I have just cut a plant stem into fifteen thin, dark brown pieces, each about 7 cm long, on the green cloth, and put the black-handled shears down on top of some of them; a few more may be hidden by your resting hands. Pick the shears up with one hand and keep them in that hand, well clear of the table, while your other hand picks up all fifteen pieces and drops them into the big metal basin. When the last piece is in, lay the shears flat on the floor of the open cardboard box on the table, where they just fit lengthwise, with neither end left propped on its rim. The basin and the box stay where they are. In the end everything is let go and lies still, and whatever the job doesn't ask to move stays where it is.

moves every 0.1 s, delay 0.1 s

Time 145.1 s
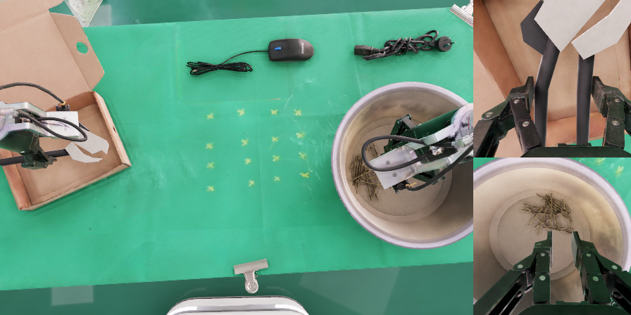C581 R568693281488599499453495588021e605577239 L400722293497600503514504401064e397596244

hold
hold
hold
hold
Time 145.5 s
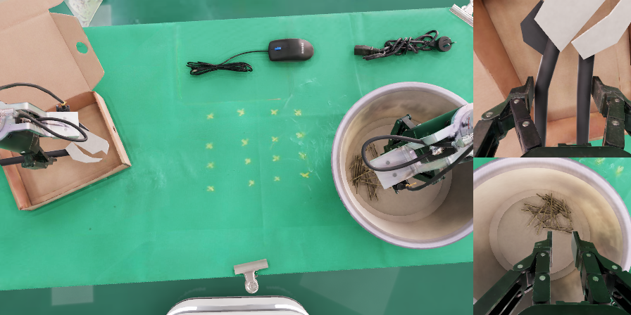C581 R568693281488599499453495588021e605577239 L400722293497600503514504401064e397597244

hold
L500506500500500499490
L501512500
L501520499
L503525499
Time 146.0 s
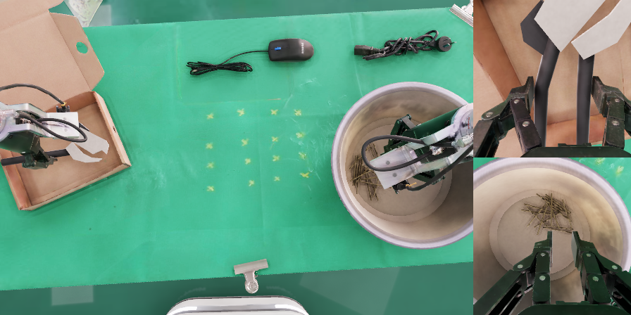C581 R568693281488599499453495588021e605577239 L399727293498600504513504401064e398599244

L502524498
L503522498
L503516499
L503512499
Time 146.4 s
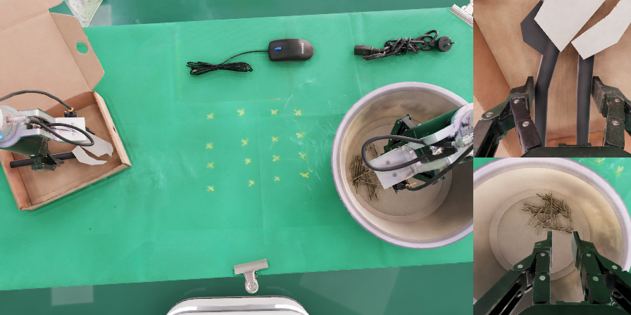C581 R568693281488599499453495588021e605577239 L399735293497600504514504401064e402604245

L502506499
L502502499
hold
hold
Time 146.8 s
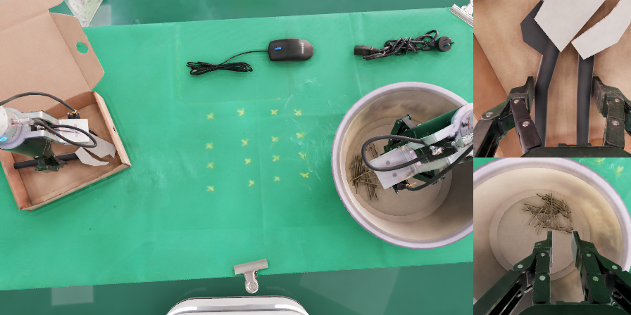C581 R568693281488599499453495588021e605577239 L400736293498600503514504401064e403605245

hold
hold
L500500500500500499519
L500500500500500499519
L499501499499499500516
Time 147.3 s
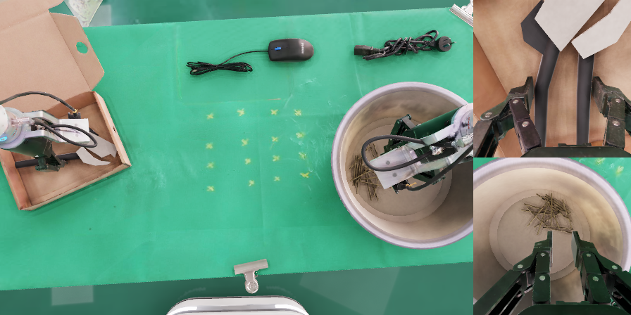C581 R568693281488599499453495588021e605577239 L400736293498600504513504401077e404606245

L500501499499500500505
L502500500
hold
hold
